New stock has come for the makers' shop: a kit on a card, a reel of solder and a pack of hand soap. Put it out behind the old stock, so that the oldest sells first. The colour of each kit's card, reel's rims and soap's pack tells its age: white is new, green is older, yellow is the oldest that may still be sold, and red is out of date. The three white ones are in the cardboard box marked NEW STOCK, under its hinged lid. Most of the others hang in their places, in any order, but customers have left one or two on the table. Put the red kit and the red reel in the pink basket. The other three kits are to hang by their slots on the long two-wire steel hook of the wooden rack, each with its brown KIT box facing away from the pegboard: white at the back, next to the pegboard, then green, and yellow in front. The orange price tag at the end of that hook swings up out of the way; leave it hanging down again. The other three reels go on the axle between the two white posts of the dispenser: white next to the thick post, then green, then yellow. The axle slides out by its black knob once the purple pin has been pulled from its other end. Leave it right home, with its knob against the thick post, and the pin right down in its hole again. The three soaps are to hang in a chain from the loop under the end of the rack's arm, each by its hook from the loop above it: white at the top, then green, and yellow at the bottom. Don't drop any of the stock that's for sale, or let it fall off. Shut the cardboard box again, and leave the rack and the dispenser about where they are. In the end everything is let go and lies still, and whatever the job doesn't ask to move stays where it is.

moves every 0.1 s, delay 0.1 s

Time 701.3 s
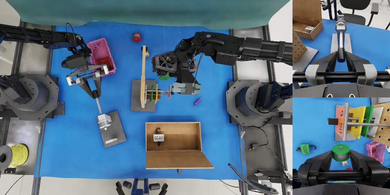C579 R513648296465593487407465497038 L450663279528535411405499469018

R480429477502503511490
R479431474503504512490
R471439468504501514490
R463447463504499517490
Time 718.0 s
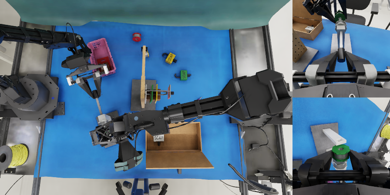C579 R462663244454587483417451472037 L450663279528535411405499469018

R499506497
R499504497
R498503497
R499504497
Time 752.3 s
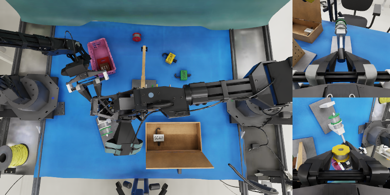C579 R469639260452588495412452497038 L451664273531535411406500467018

R502510465500486503490
R501514466500487503490
R501517469500487502490
R501521473501489501490
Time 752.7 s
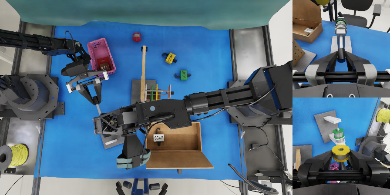C579 R470643249451586488416449481038 L451664273531535411406500467018

R500520478501491500490
R500515483500494500490
R498513487500496500490
R498513490
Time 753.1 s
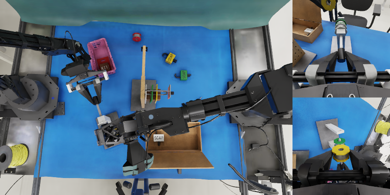C579 R469649244452586485418449473038 L451664273531535411406500467018

R497512491500498499490
R498511490
R497508490499498500490
R496505490
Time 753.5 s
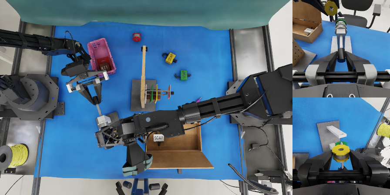C579 R469653243453587485418451471038 L451664273531535411406500467018

R496506491499498501490
R497504492
R498502493
R499500493
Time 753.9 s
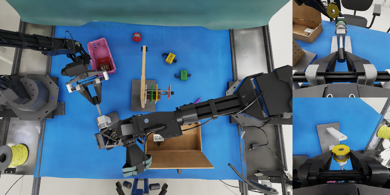C579 R468655242453587484418450471038 L451664273531535411406500467018

R499499494
R499499494
R499499495
R498497497
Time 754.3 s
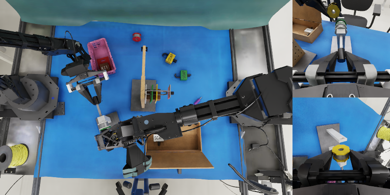C579 R468655241453587483418451470038 L451664273531535411406500467018

R498498499
R498498499
R498497499
R498497499
R498497499
R498497499
R499498499
R499498499
R499498499
R499498499
R499498499
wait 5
L501500501501500499500
L502501503
L501501503
L501501503
L500501504
L499501506
L499499508
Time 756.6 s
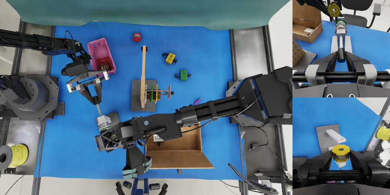C579 R468655240453587483419450470038 L451664274530535412405500467018

L499497508
L500498506
L500498504
L501499503
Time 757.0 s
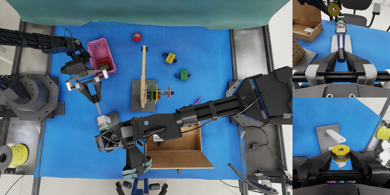C579 R468655240453587483419450470038 L450663275530535411405500468018

L501498502
L501500503
L501501502
L501501503
L501501502
L500501501
L499501501
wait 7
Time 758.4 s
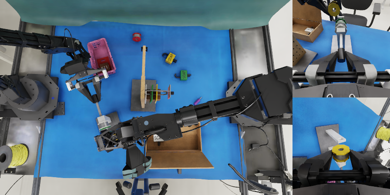C579 R468655240453587483419450470038 L450663275531535412405501467018

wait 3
R499500503499501500490
R499500506498502499490
R498500508497502499490
R498500507
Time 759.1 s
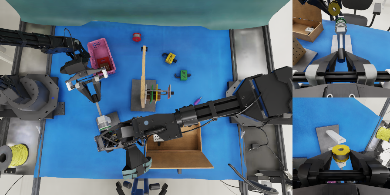C579 R468655240453587482418450472038 L450664275531535412406501467018

R498500507
R497503505
R496505503
R495507503
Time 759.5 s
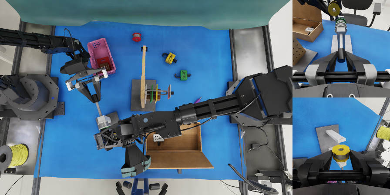C579 R468655241453586481418450473038 L450664275531535412406501467018

R495507502
R495508501
R496507500
R495507500
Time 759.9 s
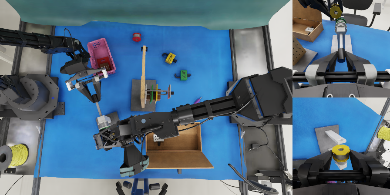C579 R466657241453587481418450473038 L450664275531535412406501467018

R495507500
R500500500
R500500500
hold
